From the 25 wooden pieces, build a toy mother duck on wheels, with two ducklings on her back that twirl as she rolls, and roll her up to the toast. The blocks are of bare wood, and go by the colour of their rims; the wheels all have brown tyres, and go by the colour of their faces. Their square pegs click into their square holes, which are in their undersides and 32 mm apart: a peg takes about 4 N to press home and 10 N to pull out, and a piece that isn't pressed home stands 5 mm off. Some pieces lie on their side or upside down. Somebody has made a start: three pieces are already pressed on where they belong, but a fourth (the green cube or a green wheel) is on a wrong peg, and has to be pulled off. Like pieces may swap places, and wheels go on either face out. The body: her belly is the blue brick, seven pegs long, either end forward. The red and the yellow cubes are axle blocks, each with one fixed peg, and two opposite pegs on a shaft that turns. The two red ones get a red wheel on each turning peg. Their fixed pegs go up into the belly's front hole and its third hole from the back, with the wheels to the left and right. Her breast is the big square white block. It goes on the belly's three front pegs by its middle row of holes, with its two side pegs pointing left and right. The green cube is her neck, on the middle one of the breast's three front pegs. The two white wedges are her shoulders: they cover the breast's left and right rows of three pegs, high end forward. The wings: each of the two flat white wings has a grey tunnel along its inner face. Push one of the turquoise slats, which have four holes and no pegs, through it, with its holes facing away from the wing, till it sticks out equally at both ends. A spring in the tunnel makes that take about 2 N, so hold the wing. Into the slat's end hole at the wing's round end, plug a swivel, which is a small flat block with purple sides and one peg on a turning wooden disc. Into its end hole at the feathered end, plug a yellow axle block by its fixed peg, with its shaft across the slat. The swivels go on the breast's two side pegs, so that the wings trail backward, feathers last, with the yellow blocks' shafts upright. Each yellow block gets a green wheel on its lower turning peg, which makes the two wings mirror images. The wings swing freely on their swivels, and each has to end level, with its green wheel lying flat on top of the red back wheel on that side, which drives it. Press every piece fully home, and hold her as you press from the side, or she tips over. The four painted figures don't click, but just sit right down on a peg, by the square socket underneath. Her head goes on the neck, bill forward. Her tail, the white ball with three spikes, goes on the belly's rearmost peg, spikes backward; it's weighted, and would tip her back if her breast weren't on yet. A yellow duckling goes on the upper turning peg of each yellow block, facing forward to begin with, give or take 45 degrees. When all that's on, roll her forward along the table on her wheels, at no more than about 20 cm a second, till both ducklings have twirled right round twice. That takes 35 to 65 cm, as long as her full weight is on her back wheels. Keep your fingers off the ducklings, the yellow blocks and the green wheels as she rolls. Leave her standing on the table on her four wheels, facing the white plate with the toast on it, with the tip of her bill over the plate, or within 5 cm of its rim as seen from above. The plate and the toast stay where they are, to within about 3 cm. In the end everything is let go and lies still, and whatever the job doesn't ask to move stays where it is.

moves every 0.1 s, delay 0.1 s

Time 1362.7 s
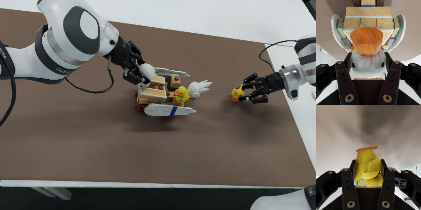C556 R614665377418557494505496400047e623553297 L518634364571570504495500600063e416543268

R491491506503505512490 L498511503
R492496505502502507490 L498511503
R493500504502501505490 L498511503
R495501504502501504490 L498511503
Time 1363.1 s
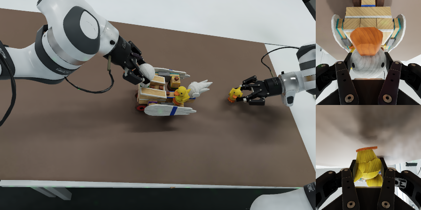C556 R612667377414551496502497400047e625556300 L518634364571570504495500600063e416543268

R496502503502502504490 L498511503
R497498504502502504490 L498511503
R498495504502503503490 L498511503
R499491505502503503490 L498511503
